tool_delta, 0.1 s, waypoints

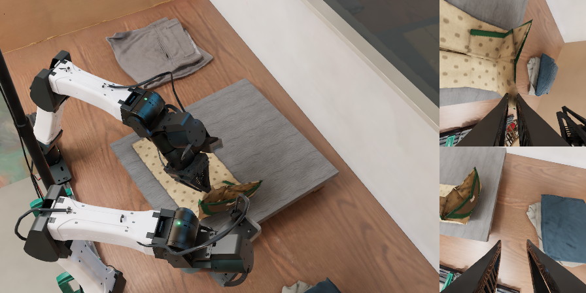R 30 970 463, 40 83 39, 68 1 -73, 39. L -34 999 651, 50 82 -26, 64 -56 -52, 12. Camera 1221, 0 79 61, 100 0 0

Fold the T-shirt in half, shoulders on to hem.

R500500500500499499501 L518482424488494503488
